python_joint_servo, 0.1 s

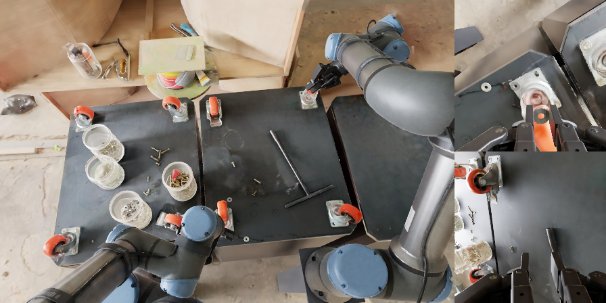R joints -99 -129 -82 -80 132 -22, 620 -342 200, -15 70 -70, -1 -71 -70, 24. L joints -117 -75 -161 -26 89 183, 167 45 132, 13 -8 -99, 51 86 0, 18. Camera -16 11 1074, 43 -3 -90, -10 -100 -2
right.servo_j([-1.735, -2.244, -1.438, -1.394, 2.298, -0.381])
right.gripper.move(0.024)
left.servo_j([-2.035, -1.312, -2.802, -0.445, 1.550, 3.199])
left.gripper.move(0.018)

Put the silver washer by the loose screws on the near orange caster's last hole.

right.gripper.move(0.025)
left.servo_j([-2.035, -1.344, -2.811, -0.406, 1.550, 3.200])
left.gripper.move(0.000)
